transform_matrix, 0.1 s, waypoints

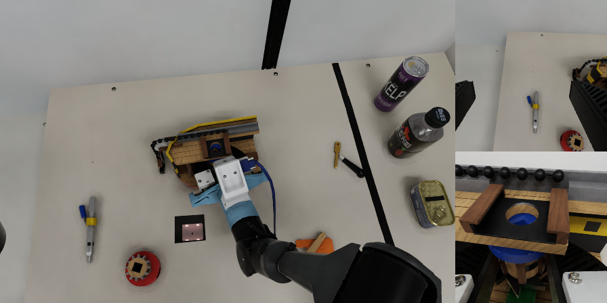R 383 -40 67, 91 23 -34, 24 -97 0, 42. L 215 283 338, 78 -2 -62, 0 -100 3, 95. Camera 121 -39 710, 38 -4 -92, -11 -99 0
right matrix: 0.333 0.241 0.912 0.383 0.081 -0.970 0.227 -0.040 0.940 -0.002 -0.342 0.067; gripper: 0.042
left matrix: 0.623 0.000 0.783 0.215 0.025 -0.999 -0.020 0.283 0.782 0.032 -0.622 0.338; gripper: 0.095

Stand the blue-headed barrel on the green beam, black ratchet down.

right matrix: 0.350 0.232 0.907 0.383 0.085 -0.973 0.216 -0.042 0.933 0.001 -0.360 0.059; gripper: 0.000
left matrix: 0.622 0.000 0.783 0.215 0.025 -0.999 -0.020 0.282 0.782 0.032 -0.622 0.338
